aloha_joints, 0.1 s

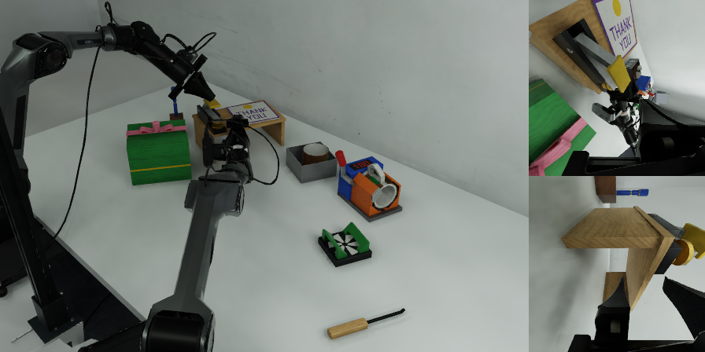R joints 36 160 -128 -18 -29 -74, 556 172 88, 69 72 0, 0 -1 100, 64. L joints 7 112 -96 -52 60 -7, 492 203 196, 44 -63 -64, 35 -54 77, 0. Camera -274 -748 738, 60 59 -54, 70 -71 -1
[0.118, 1.954, -1.673, -0.909, 1.052, -0.129, 0.00, 0.623, 2.799, -2.241, -0.319, -0.506, -1.289, 0.64]

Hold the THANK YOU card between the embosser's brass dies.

[0.118, 1.954, -1.673, -0.909, 1.052, -0.129, 0.00, 0.624, 2.808, -2.255, -0.348, -0.503, -1.267, 0.65]
